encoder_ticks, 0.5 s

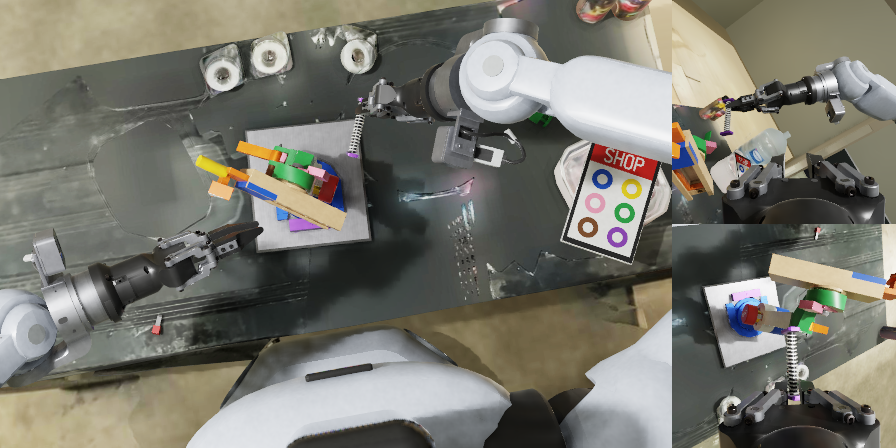R joints 43 35 -94 112 -14 13 -35, 445 -97 368, 22 47 -85, 21 83 51, 12. L joints -4 0 77 -124 -107 8 38, 292 70 484, 24 -96 -13, -46 -23 86, 24. Camera 118 1 1500, 16 -3 -99, -18 -98 0
2534,2443,977,3327,1887,2201,1646,12,2002,2047,2927,635,835,2141,2479,24

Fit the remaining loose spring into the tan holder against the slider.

2620,2443,1008,3406,1873,2297,1605,0,2000,2010,2924,634,807,2144,2460,24
